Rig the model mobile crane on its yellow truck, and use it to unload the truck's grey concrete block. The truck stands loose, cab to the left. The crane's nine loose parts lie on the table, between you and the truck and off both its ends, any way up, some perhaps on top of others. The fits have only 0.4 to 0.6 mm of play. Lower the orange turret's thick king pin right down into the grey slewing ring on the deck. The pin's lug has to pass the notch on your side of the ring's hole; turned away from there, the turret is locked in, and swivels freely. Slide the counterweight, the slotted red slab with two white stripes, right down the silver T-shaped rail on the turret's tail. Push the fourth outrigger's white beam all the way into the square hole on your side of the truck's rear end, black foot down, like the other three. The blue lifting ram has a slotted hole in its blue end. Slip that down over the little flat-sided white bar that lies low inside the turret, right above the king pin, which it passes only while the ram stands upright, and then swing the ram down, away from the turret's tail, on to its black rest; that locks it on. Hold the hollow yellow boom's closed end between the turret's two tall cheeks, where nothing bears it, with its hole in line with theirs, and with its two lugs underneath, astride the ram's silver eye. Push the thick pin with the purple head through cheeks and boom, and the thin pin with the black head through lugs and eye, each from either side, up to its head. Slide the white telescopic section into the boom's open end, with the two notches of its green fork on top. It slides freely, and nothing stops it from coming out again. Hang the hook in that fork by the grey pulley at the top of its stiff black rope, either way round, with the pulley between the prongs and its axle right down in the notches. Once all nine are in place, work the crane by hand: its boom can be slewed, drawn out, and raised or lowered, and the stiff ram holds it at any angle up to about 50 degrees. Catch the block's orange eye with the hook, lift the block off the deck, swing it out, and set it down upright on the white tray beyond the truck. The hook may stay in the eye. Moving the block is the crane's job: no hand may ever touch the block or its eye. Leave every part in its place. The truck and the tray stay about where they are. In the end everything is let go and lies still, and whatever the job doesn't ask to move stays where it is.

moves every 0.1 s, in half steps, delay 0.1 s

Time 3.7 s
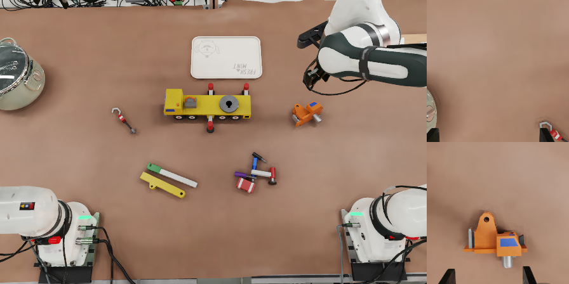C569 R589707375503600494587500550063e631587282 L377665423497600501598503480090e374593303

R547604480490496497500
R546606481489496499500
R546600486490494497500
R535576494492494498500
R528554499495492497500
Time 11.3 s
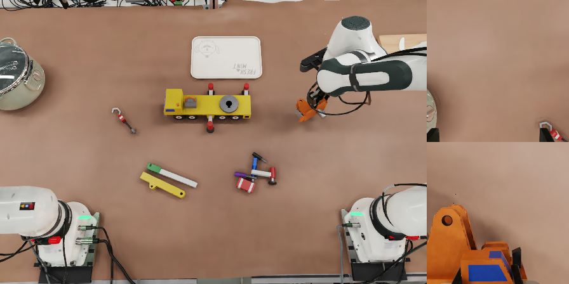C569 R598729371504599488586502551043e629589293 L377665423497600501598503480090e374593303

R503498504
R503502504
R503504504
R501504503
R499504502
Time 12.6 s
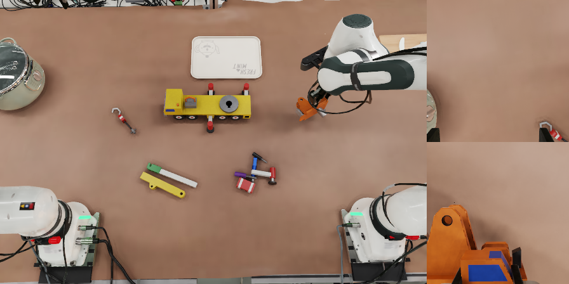C569 R597728371504599488586503552043e629589292 L377665423497600501598503480072e374593303

R428462507506486510490 L585512463489504474484
R395442510509480514490 L619516445484508462500
R374426508512476515490 L641518434480510456500
R358412507514472516490 L655518426481512451500
R355406505516470517490 L659518421481512449500
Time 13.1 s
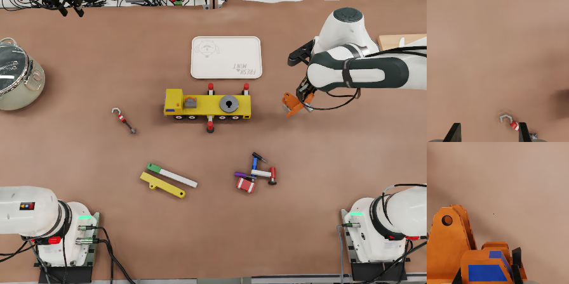C569 R578720374496600493578507562043e627589290 L398668415519598491596479479056e375593303

R355402505516470517490 L658516419481512449500
R358404504517470518490 L658514416482512448500
R358406507517472518490 L657512413482512448500
R360408508518472517490 L655512412483512446500
R358410511518472517490 L654512414485510447500
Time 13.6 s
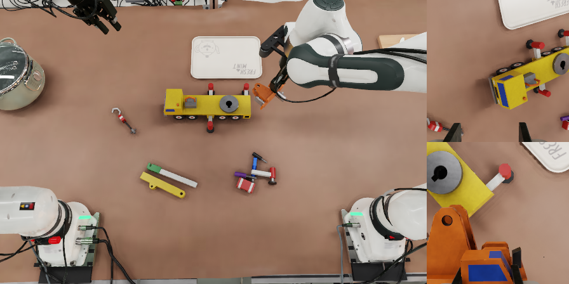C569 R550703376485599502563508577043e625589287 L430673403549584477581446478056e377593302

R356412512518472517490 L655512417485510447500
R352416514518472517490 L655514421487508448500
R348422517519472515490 L656516427490506447500
R360436521518474514490 L658520432490504447500
R374448524517478511490 L656522436490502447500
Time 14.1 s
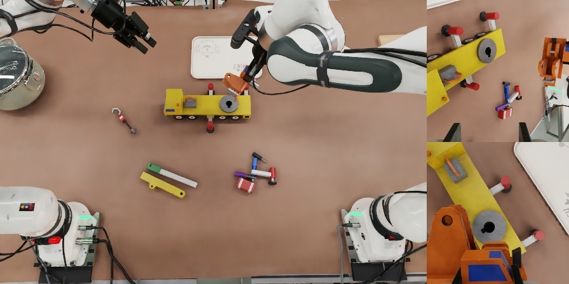C569 R524686376474596509548505588043e622589288 L459675387573560465557420481056e379593303

R406466527514484507490 L640522445489502451500
R433478528513488505490 L623520452491502457500
R459492526510492503490 L589514468494500468500
R475498521509496500490 L564508482497498476500
R483502518507498499490 L537500495499498484500
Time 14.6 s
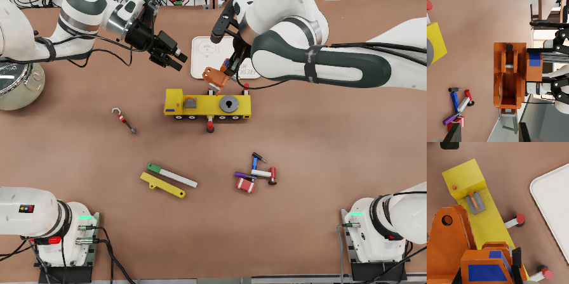C569 R513680377470595511541503591043e619591291 L481679377584538460535407486056e382595307

R485502515507500499490 L520496501501498489500
R486502513507500499490 L511494506503496495500
R486502513507500499490 L509492505503496495500
R488502510 L509492505503496495500
R492502507 L509492505503498495500
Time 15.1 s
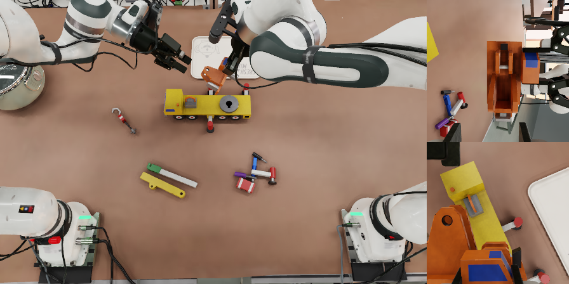C569 R511681378470594513539500592043e618591292 L483679377585535460533406487056e382596309

R497500505 L508494502
R500500504 L506498501
L504498500
hold
hold
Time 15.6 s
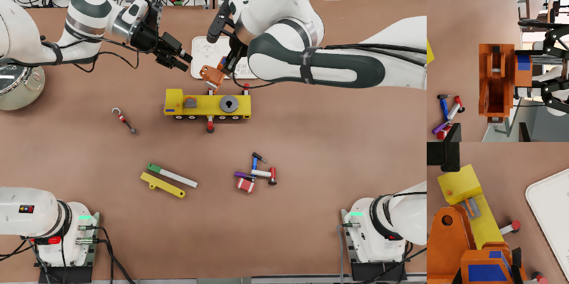C569 R511681379470594514540500591043e618591293 L484678378586534461531406486056e382596309

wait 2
L508504498
L516506495
L537510490501498498500
L555516486
L559520482
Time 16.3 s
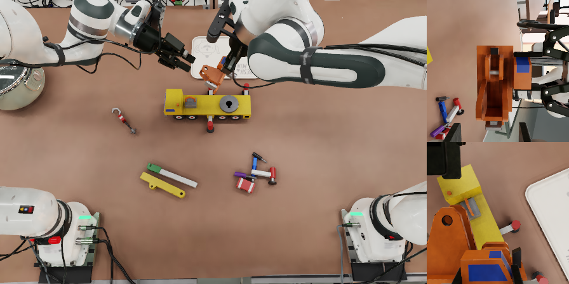C569 R511681379470594514541500591043e618591293 L488679377586534462531406486056e383596309

L558524481
L549522485
L538520488
L528516494
L520512497
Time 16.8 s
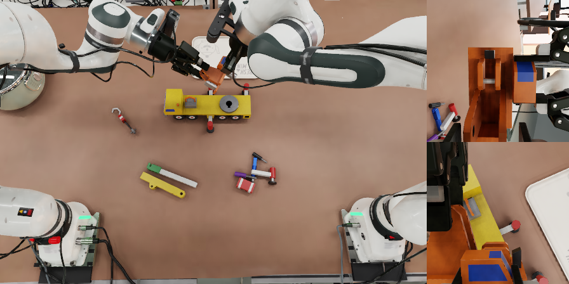C569 R511681379470594514541500591043e618591293 L497682372586535462531406486056e386597309

L511506501
L507504504
L504502505
L504502505
L504502505
L504502505
L503502504501502498460
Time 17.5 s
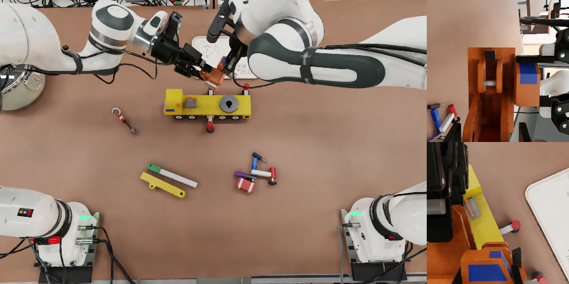C569 R511681379470594514541500591043e618591293 L498683372586534462531406486056e387598310

L503500504501502498460
L502498505501500498460
L502496505500500500461
L502496505500500500463
L502496505500500500463
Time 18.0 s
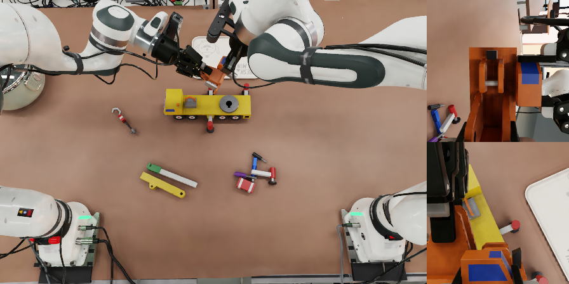C569 R511681379470594514541500591043e618591293 L498684372586534462531406485038e387598310

L502496505500500500463
L501496503
L501496503
L501496503
L501496503
hold
R500500496
R500500496
R500500496
R500502496
R498502495
R498502495
R498502495
R498502495
R498502495
R498502495
R498502495
R498502495
R498502495498500499514
R500502496498500499514
R500502496498500499514
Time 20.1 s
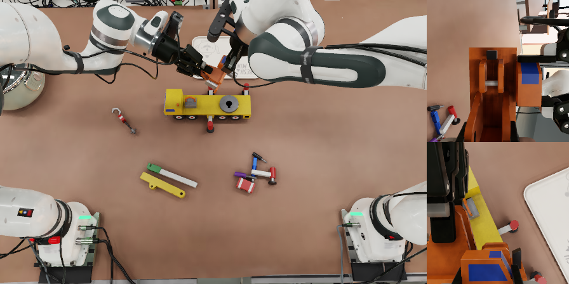C569 R511680380470594514541499591048e618591293 L499683373586534462531406485038e387598311

R501502498500500500509
R504500502 L497504496
R504500502 L497504496
R504500502 L497504496
R503500504 L497502496
R503498504 L497502496
R503498504 L497502496
R503498504 L497502496
R506486501 L497502496
R511476501 L497502496
R521442495 L497502496
R532410490 L497502496
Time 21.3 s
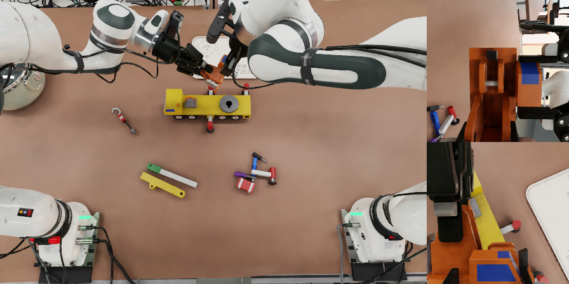C569 R511679378470594514540499591057e619591291 L499683373586534462531406485038e387598311

R567412488496504498500 L497502496
R600426487494508494500 L496504498
R637476493489514490500 L498506499507504499490
R663524496487518486500 L501508498515506501490
R676558496486520484500 L506512501536514501490
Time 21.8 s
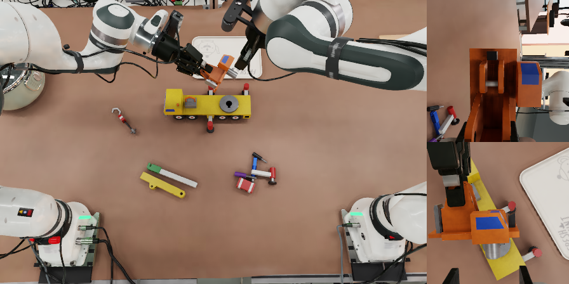C569 R528669375476596511548502588057e625588281 L499683373586534462530406484038e387598311

R678570492486520484500 L511518506553522503490
R676570489486522484500 L518520509574534505490
R675564486489522483500 L523522512588542506490
R675558486489522483500 L527520514595552505490
R675556486491522482500 L527520514596558506490
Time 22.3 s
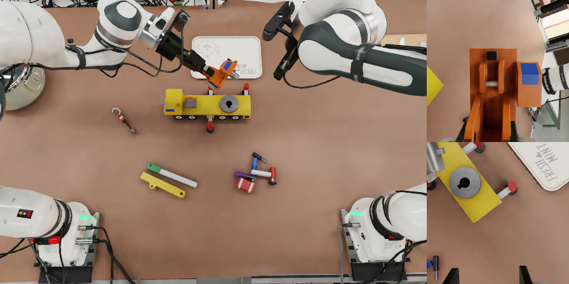C569 R559684373488599504562504578057e630586274 L501688375578552465525423441038e389598310

R661548490494520481500 L526522516596564508490
R646544494496516482500 L524522519593568508490
R610528497499512486500 L525522520587574510490
R580516499499508488500 L526524523585578511490
R547502505502504492500 L527526526579582513490
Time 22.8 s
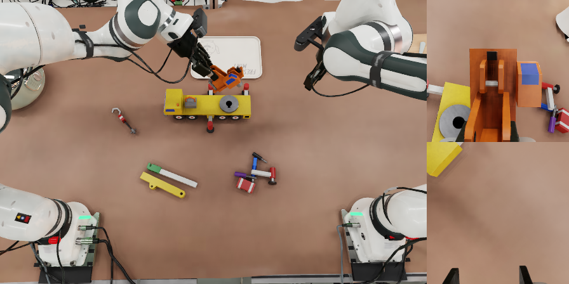C569 R583694370497600499571503571057e633586269 L504693377559576472493470405038e394599309

R529494509503502495500 L531530528575586512490
R519490510 L532532528569590516490
R519490512 L533530531563592518490
R519490512 L533530531558596519490
R519490512 L530530529553598524490
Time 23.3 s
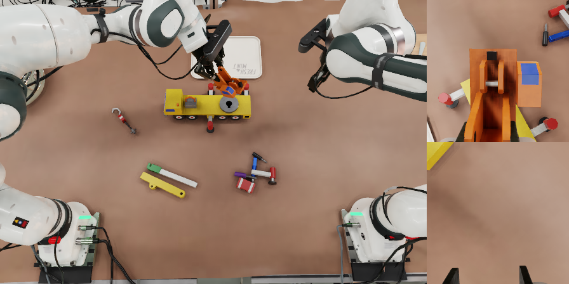C569 R585694370498600499572502570057e634586268 L508698381537591483442508419038e400603311

R515490510 L527528530547600527490
R511492506 L527528530543602530490
R505496503 L527526530537602533490
L527526530531602535490
L525546529523584530490
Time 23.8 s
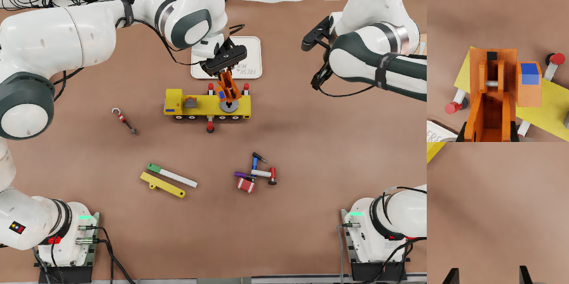C569 R587693371499600501572500570057e634586268 L511703384511599494404509473038e409611316

L522564527516566525490
L515566524509542516490
L507560517508524511490
L501534514505514507490
L500510513506510506490
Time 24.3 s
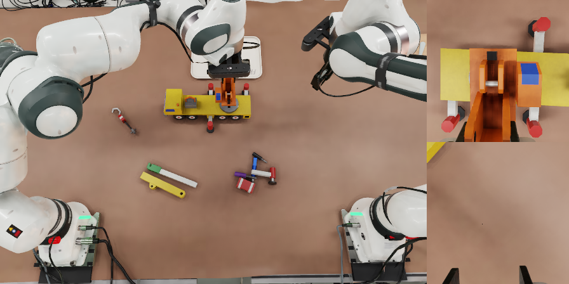C569 R587693371500600500572500570057e634586267 L514714386501600497400501498038e416619319

L502496513507510504490
L503492511507510504490
L502494508507508504490
L501496507507508504490
L500498504504506505490
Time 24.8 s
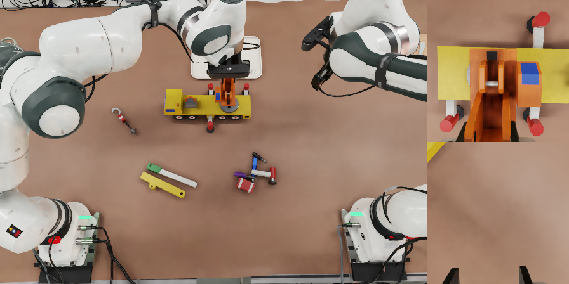C569 R587693371500600500572500570057e634586267 L514714387501600498400501500038e417620320

L501498503503504504490
hold
hold
L496502500
L497502501
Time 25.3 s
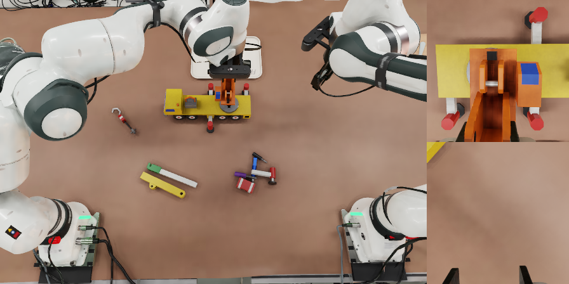C569 R587693371500600500572500570057e634586267 L514714387499600500400499502038e417620319

hold
hold
hold
hold
hold
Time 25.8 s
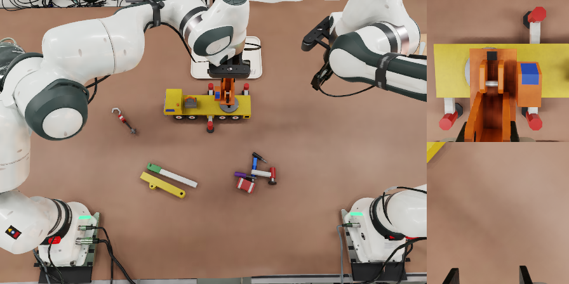C569 R587693371500600500572500570057e634586267 L514714387499600499400499502038e418621319

hold
L501504498
L504510497499500497490
L505516498497500496490
L509520500
L512522499496498495490
L512516502497498494490
L512516502498498495490
L513516500498498495490
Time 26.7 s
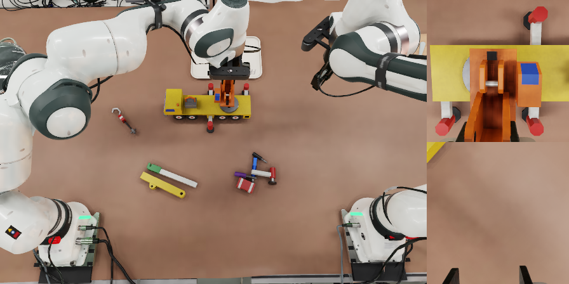C569 R587693371500600500572500570057e634586268 L514718387499600498400499501038e418622320

L512512499498498495490
L512506499498498495490
L512502499498498495490
L512500499499498493490
L512500499498498495490
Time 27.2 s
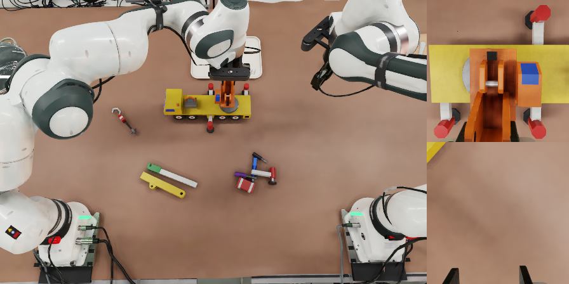C569 R587693371500600500572500570057e634586268 L514719388499600498400499501038e419623321

L510500498
L508500498
L506500497
L504500497
L502500496
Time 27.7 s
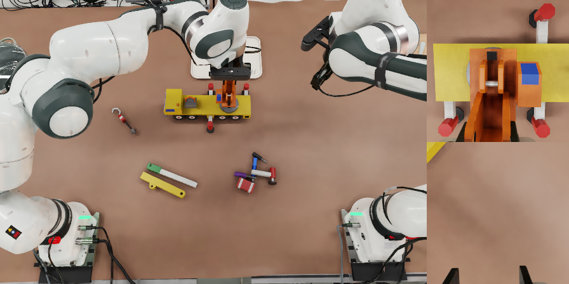C569 R587693371500600500572500570057e634586268 L515719388500600498400500501038e419623321

L502500496
L503500495
L503500495
hold
hold
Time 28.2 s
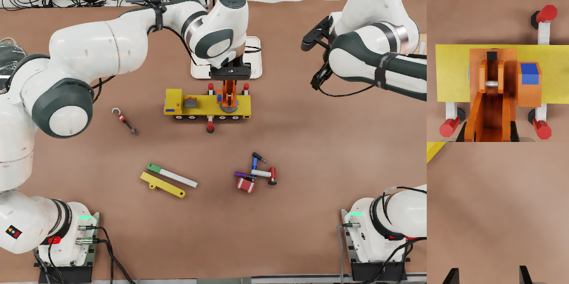C569 R587693371500600500572500570057e634586268 L516719388501600497400501501038e418624321

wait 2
L498506499
L498512499
L498516499
L498514499
L498512499
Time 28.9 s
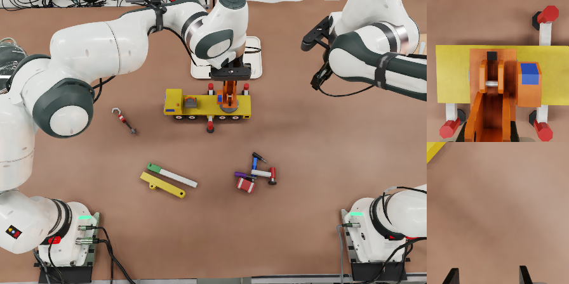C569 R587693371500600500572500570057e634586268 L516720387501600496400501500038e418624321

L498508499
L498506499
L498504499
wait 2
L500510500
L500516500
L500524500
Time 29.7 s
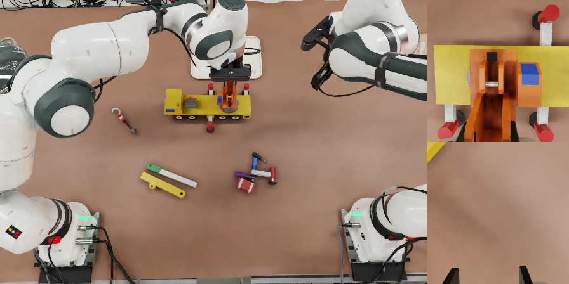C569 R587693371500600500572500570057e634586268 L516721387501600496400501500038e419625322

L500526500
L500522500
L499520502
L499518502
L499518502
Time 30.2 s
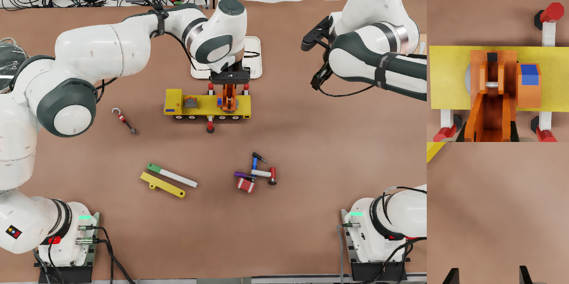C569 R587693371500600500572500570057e634586268 L516725387502600496400502500038e419626322

L499522502
L499524502
L499520502
L499514502
L500510500
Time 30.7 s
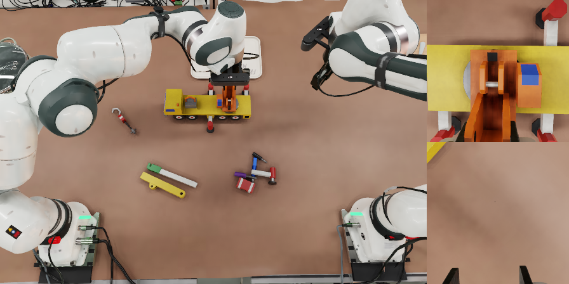C569 R587693371500600500571500570057e634586268 L516728387502600496400502500038e419626323

L500506500
L500506500
L500506500
L500506500
L500506500
L500506500
L498506499
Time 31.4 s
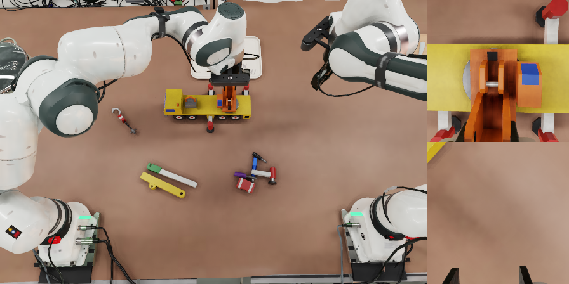C569 R587693371500600500571500570057e634586268 L516728388502600497400502501038e419626323

L498506499
L498506499
L498504499
L501504498500506500490
L505502498500514500490
L508502498500526500490
L513500498498538499490
